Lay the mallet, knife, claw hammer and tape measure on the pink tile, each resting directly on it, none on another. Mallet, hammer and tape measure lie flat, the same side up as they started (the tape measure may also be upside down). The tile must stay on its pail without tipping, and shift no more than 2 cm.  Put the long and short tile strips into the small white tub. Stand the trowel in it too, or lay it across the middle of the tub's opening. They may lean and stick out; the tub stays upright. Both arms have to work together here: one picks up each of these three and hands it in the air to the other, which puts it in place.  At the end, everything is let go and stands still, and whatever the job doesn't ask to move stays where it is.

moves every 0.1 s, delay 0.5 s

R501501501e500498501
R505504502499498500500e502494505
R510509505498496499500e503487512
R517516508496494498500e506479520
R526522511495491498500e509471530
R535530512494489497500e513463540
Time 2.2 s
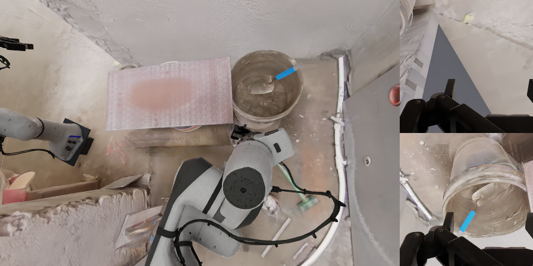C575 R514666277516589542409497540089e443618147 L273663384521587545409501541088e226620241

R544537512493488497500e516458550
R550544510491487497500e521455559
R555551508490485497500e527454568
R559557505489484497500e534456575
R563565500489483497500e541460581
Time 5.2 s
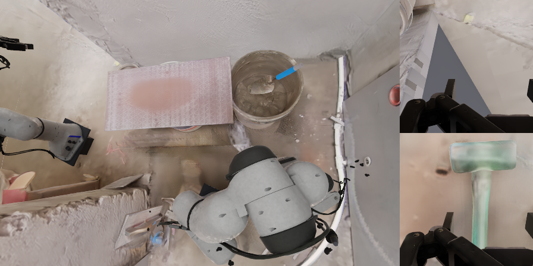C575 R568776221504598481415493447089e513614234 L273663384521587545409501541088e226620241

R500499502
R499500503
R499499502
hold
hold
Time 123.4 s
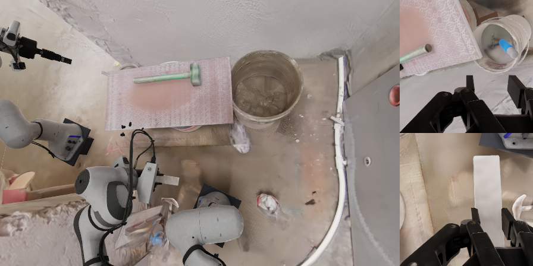C575 R415706238527596498482503402032e461621140 L317678365562578493431559541047e207608273

R517486500497501495490 L501499502
R516488499496501495490 L501499502
R516489499496501495490 L501499501
R516488500496501496490
R516488500496501496490
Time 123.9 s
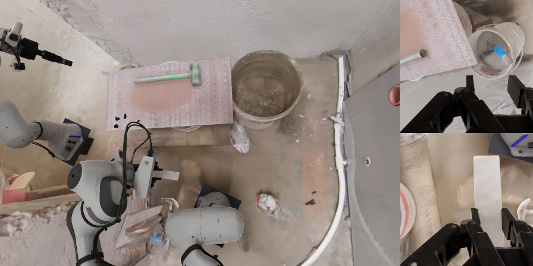C575 R417700243529596499483504401032e458620141 L315680364558581491427556539047e208607274

R516491498496502496490 L501499498
R515494495496502496490 L501499498
R514496494496502496490 L501499498
R514496493496501496490
R514496494496501496490
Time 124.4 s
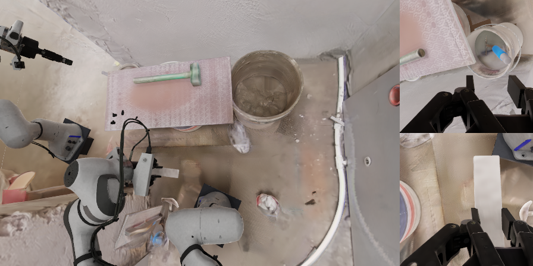C575 R418696245530595500484505401032e457620141 L315679365557581491427556539047e209606275

R514496493496502496490
R510497495496502497490
R506499497497501498490
R502500498
hold
hold
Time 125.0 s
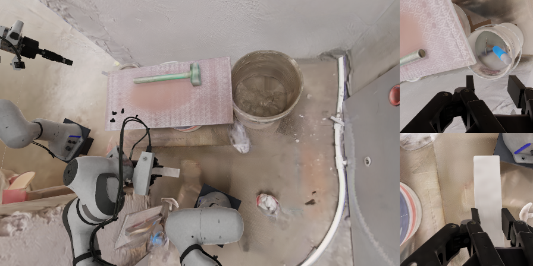C575 R420695245532595498484504401032e457619142 L316679365557581491427556539047e209606275

hold
hold
hold
hold
R507500514501500499490
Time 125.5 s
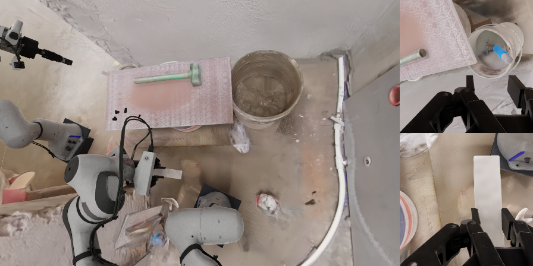C575 R422695244533594496483501401032e457619142 L316679365558581491427556539047e209607274

R513500528501499498490
R517500538500498498490
R517502546499496499490
R517503549499496500490
R515504549499495500490
R514504548499495500490
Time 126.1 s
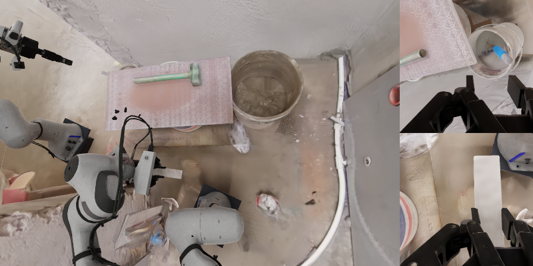C575 R424694246535594496483502401032e455617144 L316679364558581491427556539047e209607274

R514504548499495499490
R513503547500495499490
R513504548500494499490
R513504549500494499490e495477544
R513504547500494499490e497478545
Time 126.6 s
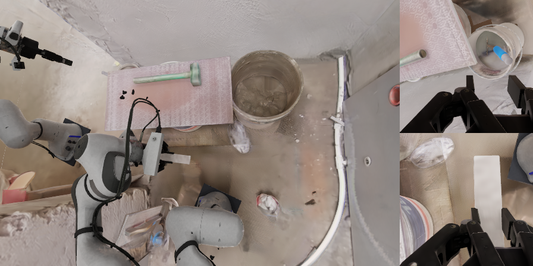C575 R433694262538592496485502401032e448611153 L316679364558581491427556539047e209607274

R512505548499494500490
R512505548499494500490
R512505548499494500490
R511506548500494500490
R510506549500494500490
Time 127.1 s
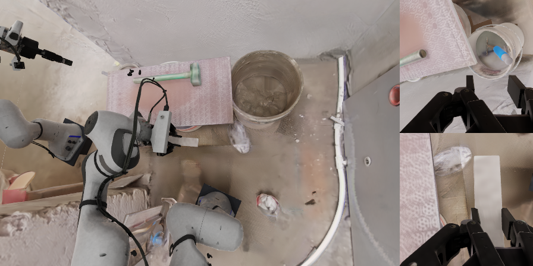C575 R441693278542591497489501401032e443604167 L316679364558581491427556539047e209607274

R509506548500494499490
R508507548500494499490
R508508549500494500490
R506509547500494500490
R501524537500495501490
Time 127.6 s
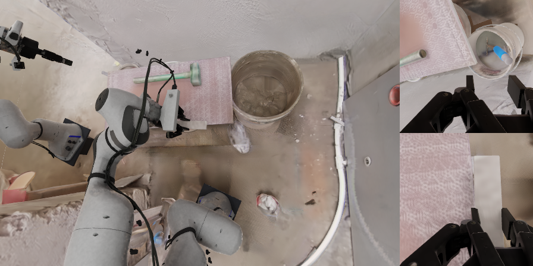C575 R450693294544590497492500400032e444598184 L316679364558581491427556539048e209607274

R495538527500496502490
R489539516501497502490
R486535509502497502490
R485528505502498502490
R486518503503498501490
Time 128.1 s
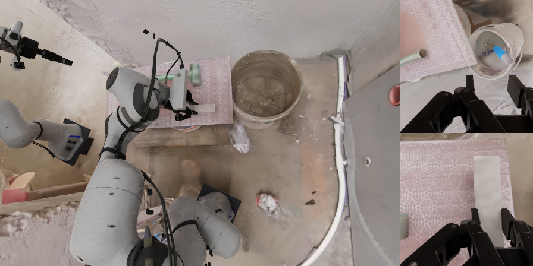C575 R458693310548588497496499400032e448594199 L316679364558581491427556539048e209607274

R487513501503498501490
R488509501503498501490
R489507501503498501490
R489507501503498501520
R489507501503498501520
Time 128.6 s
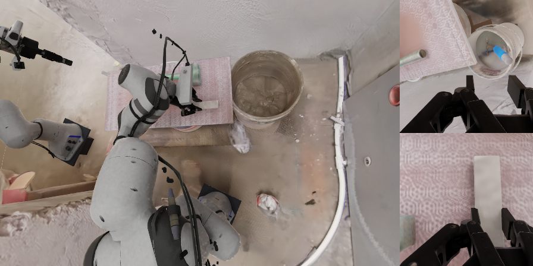C575 R458703314547588496497497400032e453593210 L316679364558581491427556539048e209607274

R491506499502498500520
R495505498502499500513
R499504498
R501501498
R502499499
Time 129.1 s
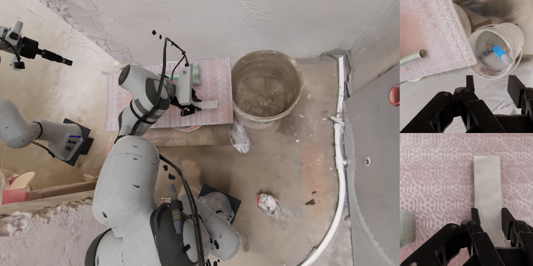C575 R457704314547588498498499400040e454593211 L316679364558581491427556539048e209607274

R502498499
R502498499
R502498500
R501498500
hold
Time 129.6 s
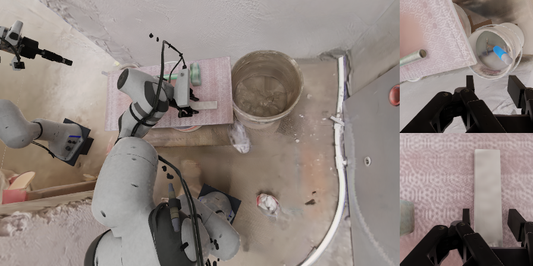C575 R455706314546589499499500400052e453594211 L316679364558581491427556539048e209607274

hold
hold
R490483496
R480466492501499500500
R475465478503496498500
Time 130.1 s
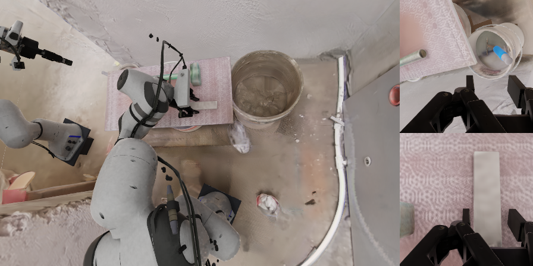C575 R455705314547588500499500400052e452594210 L316679364558581491427556539048e209607274

R474470463504494497500
R479479455504494495500
R485487447505494494493
R489491446505494494493
R491494450505494496495
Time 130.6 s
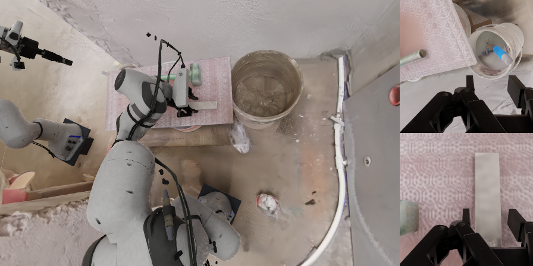C575 R453701314547588503500503400052e450594204 L316679364558581491427556539048e209607274

R490495451506493496500
R490495453507493497500
R489496456507493498500
R492497468505494499500
R493497472504495499493
